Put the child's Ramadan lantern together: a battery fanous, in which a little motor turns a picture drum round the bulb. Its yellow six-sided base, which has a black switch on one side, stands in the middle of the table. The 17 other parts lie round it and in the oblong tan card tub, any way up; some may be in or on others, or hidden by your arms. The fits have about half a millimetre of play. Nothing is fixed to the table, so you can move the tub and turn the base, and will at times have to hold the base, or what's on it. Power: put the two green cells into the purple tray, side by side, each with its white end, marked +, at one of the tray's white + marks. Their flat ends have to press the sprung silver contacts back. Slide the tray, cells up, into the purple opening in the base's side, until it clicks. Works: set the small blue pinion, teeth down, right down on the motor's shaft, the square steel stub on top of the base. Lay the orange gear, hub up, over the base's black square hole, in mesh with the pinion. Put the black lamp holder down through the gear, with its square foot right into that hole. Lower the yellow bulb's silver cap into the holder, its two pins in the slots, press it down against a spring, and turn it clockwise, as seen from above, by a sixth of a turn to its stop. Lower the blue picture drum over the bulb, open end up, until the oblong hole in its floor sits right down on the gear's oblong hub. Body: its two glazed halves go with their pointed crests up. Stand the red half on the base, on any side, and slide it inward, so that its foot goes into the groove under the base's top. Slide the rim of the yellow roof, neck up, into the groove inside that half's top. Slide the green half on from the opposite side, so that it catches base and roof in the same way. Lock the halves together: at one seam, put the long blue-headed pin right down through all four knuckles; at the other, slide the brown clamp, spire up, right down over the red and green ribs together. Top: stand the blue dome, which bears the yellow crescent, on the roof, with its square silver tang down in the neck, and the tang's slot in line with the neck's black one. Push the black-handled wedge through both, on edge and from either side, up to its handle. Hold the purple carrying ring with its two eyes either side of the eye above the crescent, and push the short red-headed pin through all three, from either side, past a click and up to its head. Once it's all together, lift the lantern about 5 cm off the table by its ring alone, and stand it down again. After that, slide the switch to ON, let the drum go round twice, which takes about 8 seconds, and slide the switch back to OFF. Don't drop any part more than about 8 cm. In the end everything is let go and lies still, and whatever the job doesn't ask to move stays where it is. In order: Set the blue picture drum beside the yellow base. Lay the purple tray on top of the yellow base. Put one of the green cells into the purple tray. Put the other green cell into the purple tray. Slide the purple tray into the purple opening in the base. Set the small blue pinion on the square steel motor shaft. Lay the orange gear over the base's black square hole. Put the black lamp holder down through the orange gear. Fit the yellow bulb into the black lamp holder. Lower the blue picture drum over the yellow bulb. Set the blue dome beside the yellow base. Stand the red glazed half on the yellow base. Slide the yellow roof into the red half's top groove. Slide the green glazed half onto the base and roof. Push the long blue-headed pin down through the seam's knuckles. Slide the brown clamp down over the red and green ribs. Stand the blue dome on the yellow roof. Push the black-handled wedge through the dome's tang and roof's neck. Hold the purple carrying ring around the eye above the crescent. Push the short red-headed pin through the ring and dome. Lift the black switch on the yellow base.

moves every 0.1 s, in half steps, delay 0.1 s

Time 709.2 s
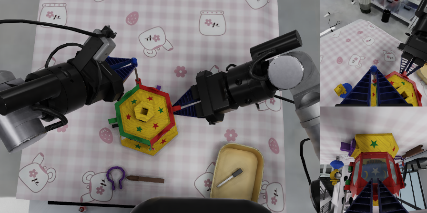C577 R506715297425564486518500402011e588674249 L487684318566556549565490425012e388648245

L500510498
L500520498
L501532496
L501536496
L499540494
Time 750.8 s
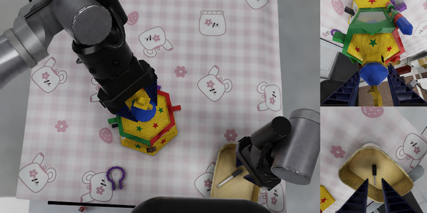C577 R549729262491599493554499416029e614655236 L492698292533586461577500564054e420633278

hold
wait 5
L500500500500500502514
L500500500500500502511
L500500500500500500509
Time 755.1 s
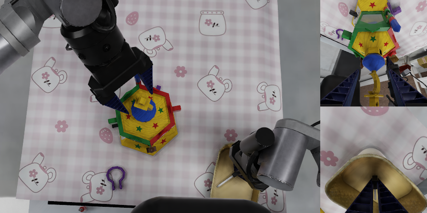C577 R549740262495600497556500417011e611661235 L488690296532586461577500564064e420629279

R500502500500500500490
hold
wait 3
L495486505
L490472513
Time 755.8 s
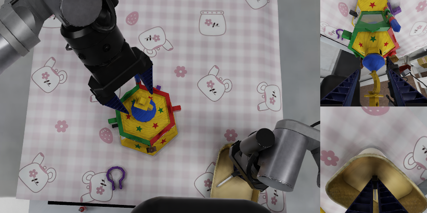C577 R549740262495600497556501417011e611661234 L488689296532586461577500564064e420629279

L482452521502502500500
L478440525502504498500
L487456520
L491468509505512497500
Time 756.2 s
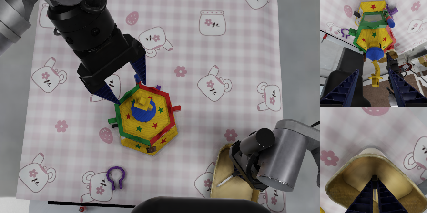C577 R549740262495600497556501417011e611661234 L485680300532586461578499562064e422624279

L490466496507526493500e508466501
R502494498 L496468489509532491500e506464499
R502486498 L492480487509532493500
R502468500 L495482481508534491500
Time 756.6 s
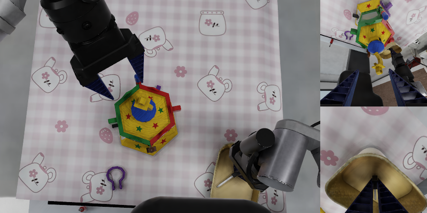C577 R549739261495600497556500417011e612660235 L483673299529587460588492546064e423619279

R499456504 L497480479509536491500
R503446509 L497484479509536491500
R504438511498498500490 L497490481509536491500e501474496
R511434520496496499490 L496500485508532491500e501474496
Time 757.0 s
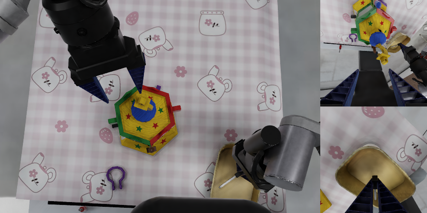C577 R549732261495600496556500417011e613657236 L482670295525588459596484524064e423617279

R516434529494494499490 L492506487507528493500
R518444529496496499490 L494508489505522495500
R517446531494494499490e503448531 L496508489505522495500
R519440531490492498490e500442536 L496512487505524495500
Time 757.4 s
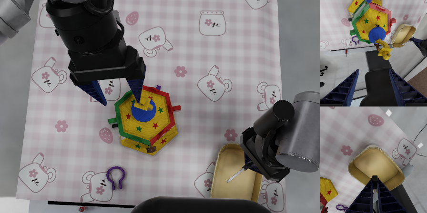C577 R552717265495599490560495420011e613650243 L481670292521588458597477500064e423614278

R520440538492494499490 L496512487505524495500e499484496
R507448544486490500490 L494512485505528493500e499480496
R493450554482486499490 L490514486508532491500
R490470537490492500490e472464546 L496510489505520495500
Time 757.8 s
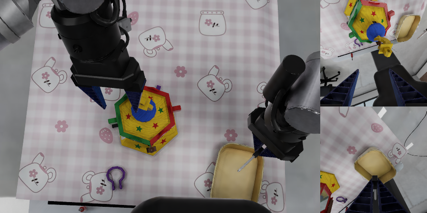C577 R554706273497598479566486426011e610642251 L481672289517589458594472479064e423612278

R478490535490490500490e466466545 L497510491503518496500
R468498546484484499490 L496512489505526493500
R462496545486486502490 L496512487505522493500e497486495
R464496547491486505490 L496510489505520495500e497482493
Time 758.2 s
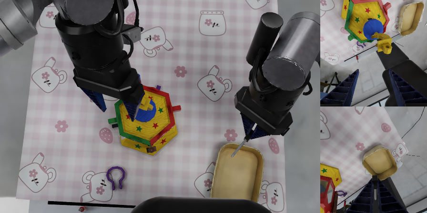C577 R549703281499595470573480435011e599639263 L480674287515590458587468463064e422612278

R459498552493484505490e434478546 L491512491505524495500
R457500554493484505490e426470547 L494514489505524495500
R459498556499484504490 L496514489505522495500
R457498556505486507490 L496512489505524493500
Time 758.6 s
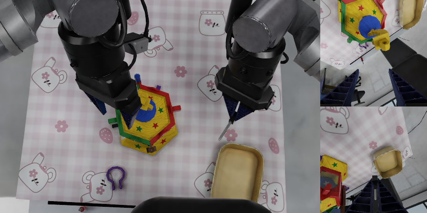C577 R540703292499594465582481446011e585636273 L479676284512591459578466448064e421611277

R457498556507486507490 L494512489505524493500
R455500554509486506490e442472521 L494514489505526493500e497488495
R449500551513486506490e445468517 L496514489505526493500e497488495
R456498548514488504490 L494512489505522495500
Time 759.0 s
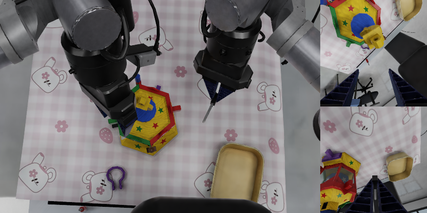C577 R530703303498595470589488456011e572633278 L478678282510591461565464433064e420610276

R449498540512492504490 L494514489505522495500
R441498537512494504490 L496514489505524493500
R440498535510492504490 L496514489503524492500
R440500533508494503490 L494514489505524493500
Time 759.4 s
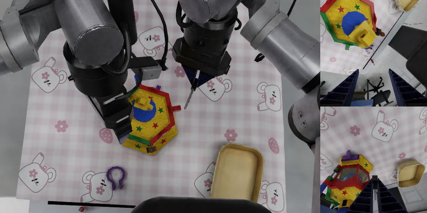C577 R518703311496598478592495462011e560631279 L477680280507592463551464421064e419610276

R438500533510496504490 L496516489505526495500
R438498531510496502490e414486490 L496516487505526495500e498494498
R442498521508496501490 L494518485507530493500e493496495
R447498516508498501490 L490520484508534491500
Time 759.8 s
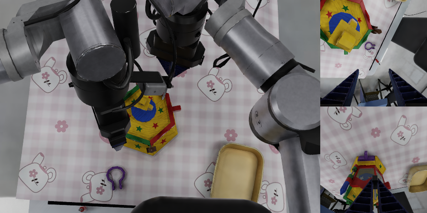C577 R506703317495598483594499465011e545629279 L476683278505593465535465413064e418610275

R467498505 L495524483508536491500
R485498495e496496499 L493524483508536491500
R496498497 L493524483508536491500
L493526483508536491500
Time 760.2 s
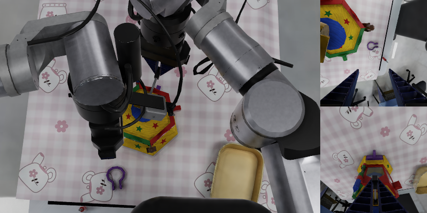C577 R499703318494599487594501466011e536628277 L475688274502595470506470405064e416611275

L495528481508536491500
L495532483509536493500
L495534483509538493500
L493534481507538493500
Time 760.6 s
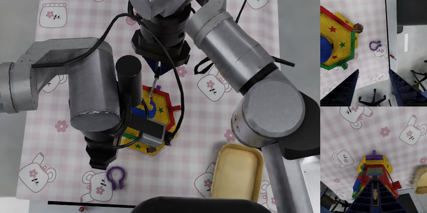C577 R499703318495599487594501466011e537628277 L474693271501597477478477405064e413613274

L493536481507536493500e488530500
L493536481507536493500e490532500
L495544479507538495500
L495552479507538495500
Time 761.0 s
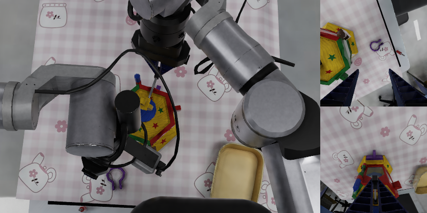C577 R498703318495599487594501466011e537628277 L472701268500599483452485414064e412618274

L494562477505538495500
L493570479505536495500
L497544481500520498500
L495542481500520498500e498538500
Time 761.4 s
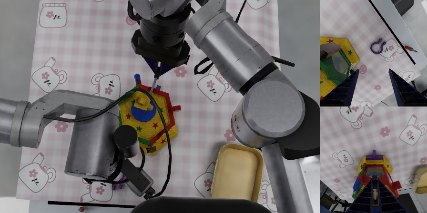C577 R498703318495599487594501466011e536628277 L471713265500599488431491428064e411625274

L496552487505528497500e496544497
L495546479500522498500
L499536484500518498500
L498534489500518498500
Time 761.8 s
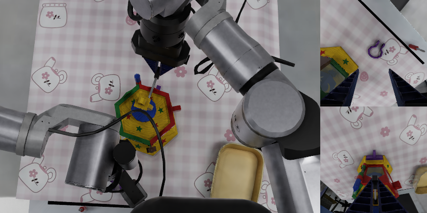C577 R498703318495599487594501466011e536628277 L471721263500600491420495440064e411631274

L498530488500514498500
L497524491500510498500
L498520489500510500500
L499516494500506500500
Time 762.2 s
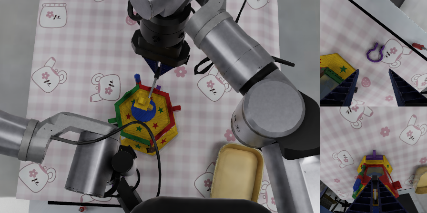C577 R498703318495599487594501466011e536628277 L471726262500600492415496448064e411634273

Re498490500 L499512494500506500500
Re498488500 L499512496500506500500
R511502508 L499512494500506500500
R507502505 L501512496
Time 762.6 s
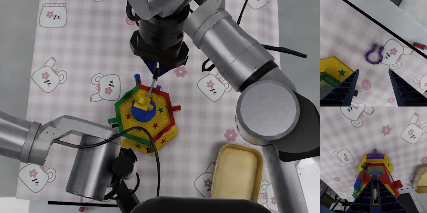C577 R498703317494599486594501467011e536627277 L470728261500600493413497451064e411636274

L501512496500506498500
L499510496
L497506495
L499504496
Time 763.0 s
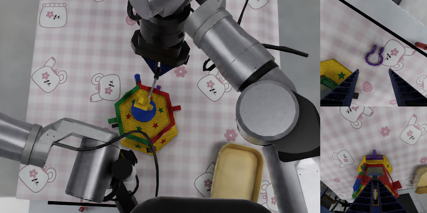C577 R498703318495599487594501466011e536627277 L470730261501600493411498454064e411637273

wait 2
R499500494
R496500487500498498490
R498500488
R496500489e519492505
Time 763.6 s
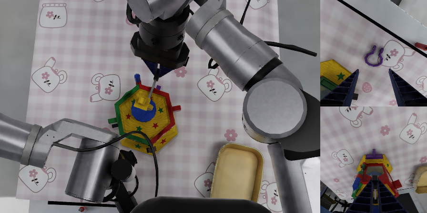C577 R498703316495599487594500467011e539626278 L470731261501600493411497454064e411637273

R498500489
R496500487
R496498487
R496498487
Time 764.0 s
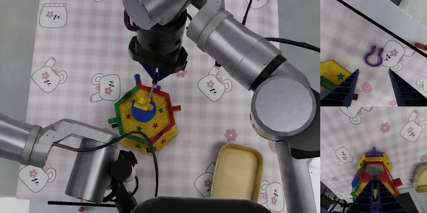C577 R497703314495599487594500467011e541625278 L470731261501600493411497454064e411637273

R497500493
hold
hold
hold
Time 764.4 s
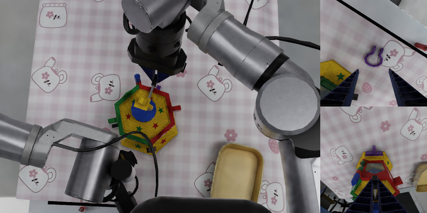C577 R497703313495599487594500467011e543624279 L470731261501600493411497454064e411637273

hold
R498500489
R495500481
R492500474
R491500470502498500490
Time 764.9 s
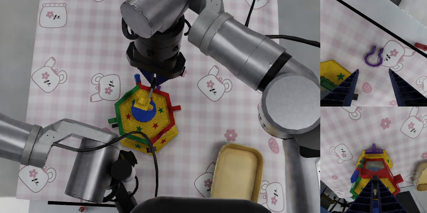C577 R496703311495599487594500467011e544624279 L470731261501600493411497454064e411637273

R493500479
R497500483
R496500485
R496500485
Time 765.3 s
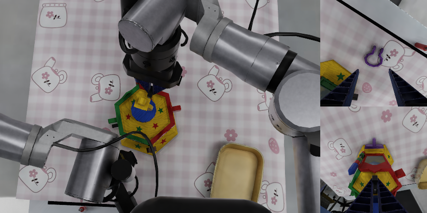C577 R494703306495599487595500467011e548623279 L470731261501600493411497454064e411637273

R498500488
R498498489
R498498489
R497500491
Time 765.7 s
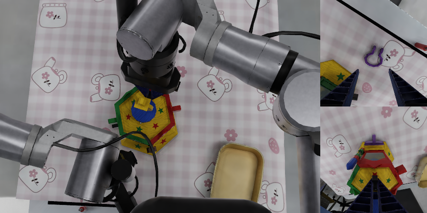C577 R493703303495599487595500468011e549622279 L470731261501600493411497454064e411637273

hold
hold
R500500500
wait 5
R500500500500500500514
R500500500500500500511
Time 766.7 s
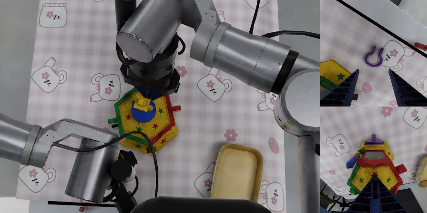C577 R493703303495599488595500468012e549622279 L470731261501600493411497454064e411637273

R500500500500500500508
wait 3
R502494500
R502488502
R501470504
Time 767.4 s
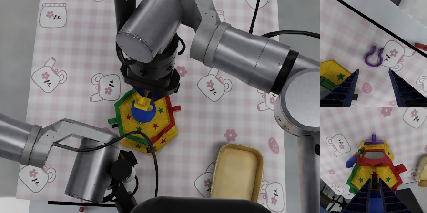C577 R493702302496599488595500468020e549621279 L470731261501600493411497454064e411637273

R501456506
R500456510
R501462508
R499478506
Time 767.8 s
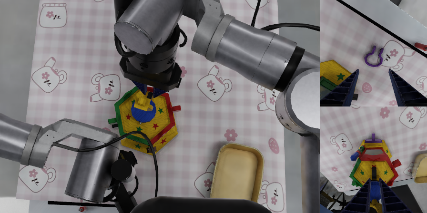C577 R494695303496599487595500468020e549618279 L470731261501600493411497454064e411637273

R499492504
hold
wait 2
L500508500
L500516500
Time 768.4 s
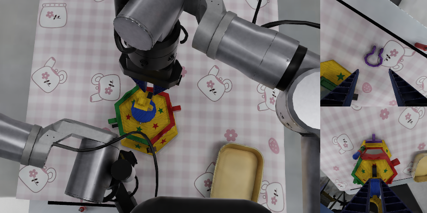C577 R494693304496599488595500468020e549617279 L470731261501600493411498454064e411637273

L500526498
L500528498
L498526498
L498518500
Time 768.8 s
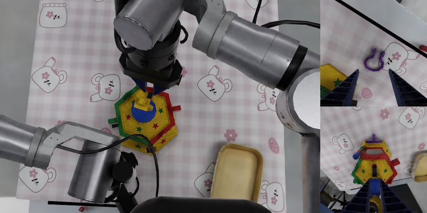C577 R494693304495599488595500468020e549617279 L470736260501600493411498454064e411640273

L498514500
L500514500e509498506
L500512500e509496508
L499510504
